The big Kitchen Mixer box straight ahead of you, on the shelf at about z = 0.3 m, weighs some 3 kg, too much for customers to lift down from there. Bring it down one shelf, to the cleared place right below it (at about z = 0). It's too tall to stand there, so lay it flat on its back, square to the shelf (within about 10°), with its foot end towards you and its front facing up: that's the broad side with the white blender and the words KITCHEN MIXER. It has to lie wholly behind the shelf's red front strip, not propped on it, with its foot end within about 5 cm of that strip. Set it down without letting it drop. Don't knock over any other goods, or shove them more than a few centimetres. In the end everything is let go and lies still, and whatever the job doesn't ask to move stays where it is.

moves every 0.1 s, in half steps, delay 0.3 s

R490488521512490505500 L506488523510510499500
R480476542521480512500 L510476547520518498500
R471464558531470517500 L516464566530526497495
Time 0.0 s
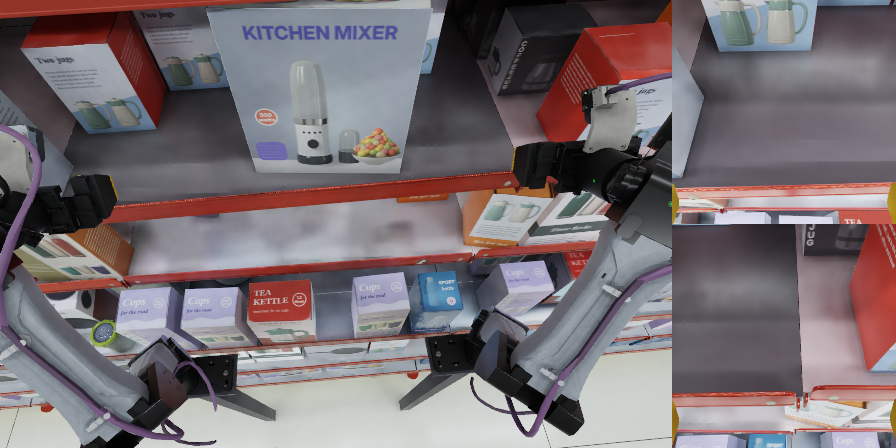C559 R578604346493553584600499508093 L402605333495555583600501505093

R460450565538464519500 L521452576539532495495
R454444564540460520494 L525442577543534494495
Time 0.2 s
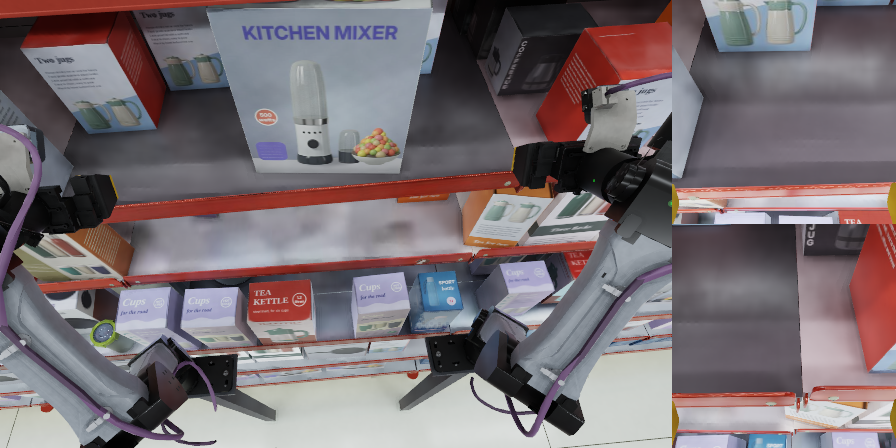C559 R578604347492553584600500509093 L402605333496554584600501504093

R451440560542456520494 L531436577545538494500
R449438552540454520494 L538434574543540494500
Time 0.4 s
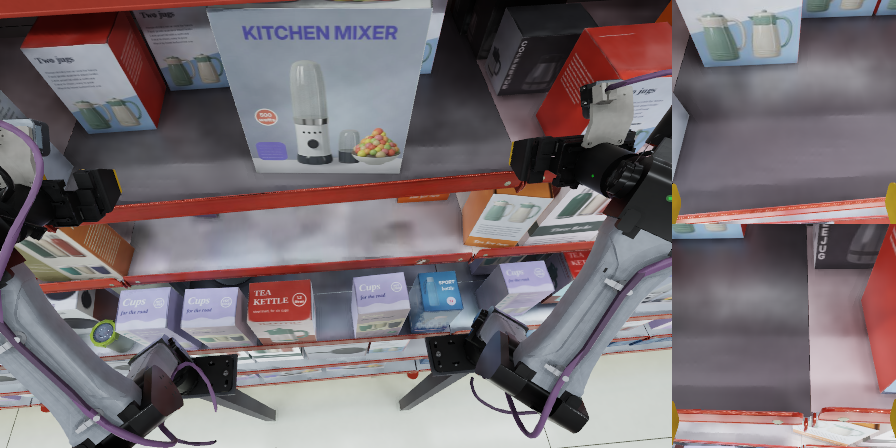C559 R577603351486548586599503515093 L404605337502550586600500497090

R448438546538452519500 L542434568543542494500
R443442535536450519500 L547436560541544494495
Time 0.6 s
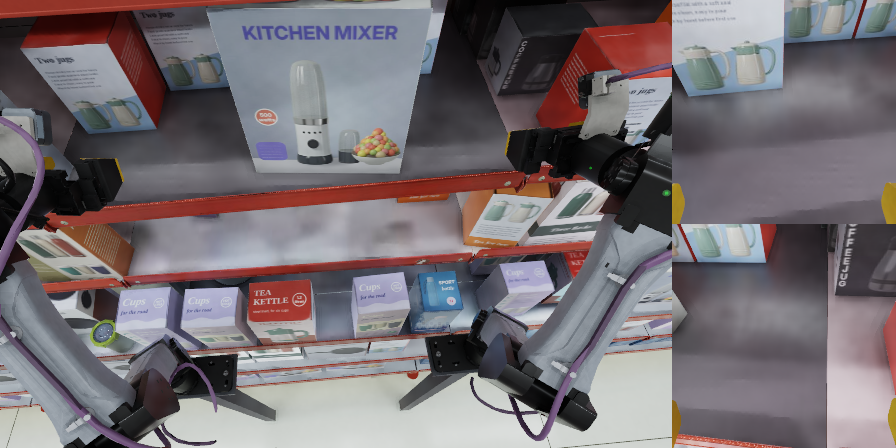C559 R574601355476540588597506523090 L405602342510543590599498490087

R441446529535448517500 L551438555539544493495
R440450519533446515495 L558438547539548495495
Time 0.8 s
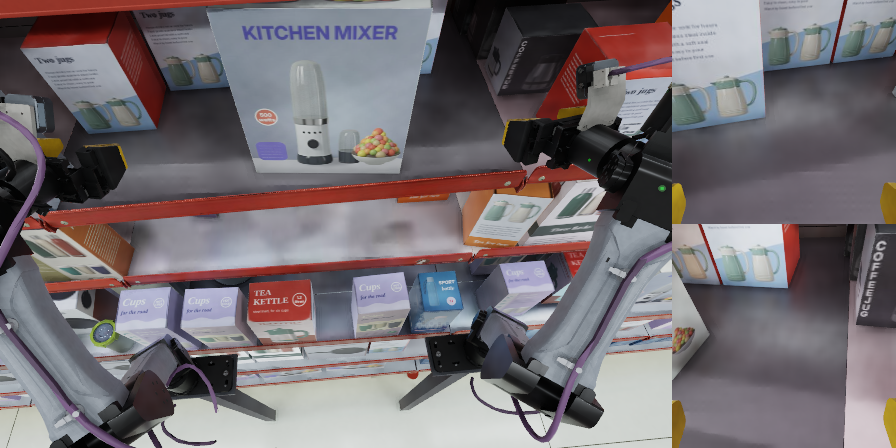C559 R571598359466532589594508533086 L408599348519535592598498480087

R441450513531444513495 L563442542537548495500
R439458505527444510495 L565448536535550495500
